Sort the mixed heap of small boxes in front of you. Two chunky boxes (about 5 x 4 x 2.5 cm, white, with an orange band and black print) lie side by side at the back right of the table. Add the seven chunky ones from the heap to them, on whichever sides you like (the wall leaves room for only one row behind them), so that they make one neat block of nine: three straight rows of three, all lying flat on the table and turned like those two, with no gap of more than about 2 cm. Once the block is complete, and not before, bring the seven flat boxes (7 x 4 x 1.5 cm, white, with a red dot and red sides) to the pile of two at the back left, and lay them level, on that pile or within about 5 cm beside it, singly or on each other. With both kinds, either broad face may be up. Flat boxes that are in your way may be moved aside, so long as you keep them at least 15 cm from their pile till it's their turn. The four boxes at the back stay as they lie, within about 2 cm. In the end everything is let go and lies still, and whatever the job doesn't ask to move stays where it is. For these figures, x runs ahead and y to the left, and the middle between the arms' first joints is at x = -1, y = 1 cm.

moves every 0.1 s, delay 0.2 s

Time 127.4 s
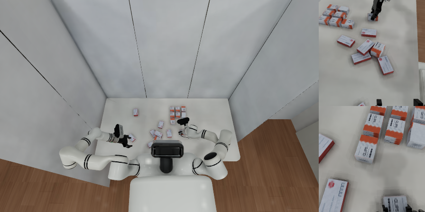C560 R544843384491594533596500528032e597748333 L440810353553584511520500402059e383712301

R500499500500500500490
R500495500
R500490501
R500483502
R501479501
R501486501
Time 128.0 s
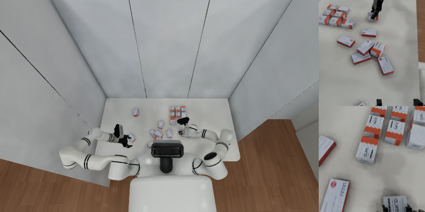C560 R544840383491594532596500528032e597747333 L440810353553584511520500402059e383712301

R501495501
hold
hold
hold
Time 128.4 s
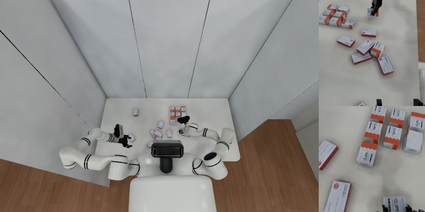C560 R544836383491594533596500528032e597745335 L440810353553584511520500402059e383712301

R496497515500504500490
R492494529500508500490
R491494522501505500490
R490497520500505500490
R492498528499508500490
R491496522501505501490
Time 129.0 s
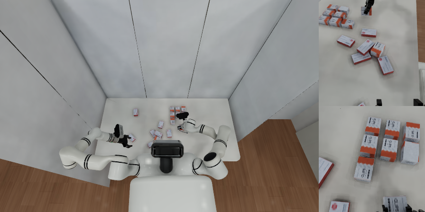C560 R543835393495594533598499518032e591744339 L440810353553584511520500402059e383712300

R489499519500506501490
R492502525500509500490
R491500519501505500490
R490503514500505501490
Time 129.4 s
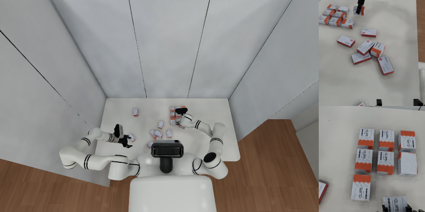C560 R541834404498594534600499506032e584743344 L440810353553584511520500402059e383712300

R493505517499507500490
R493502515500505500490
R492507505
R498512501
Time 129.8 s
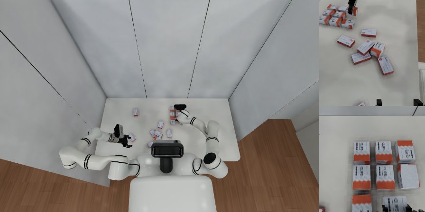C560 R538835410501594534600499499032e576743346 L440810353553584511520500402059e383712300

R499513499
R500510499
R500509499
R501507499
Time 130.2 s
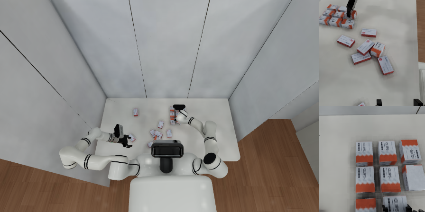C560 R537839410501594534600500498032e572744346 L440810353553584511520500402059e383712300

R500508499
R501509499
R501508499
R500504499
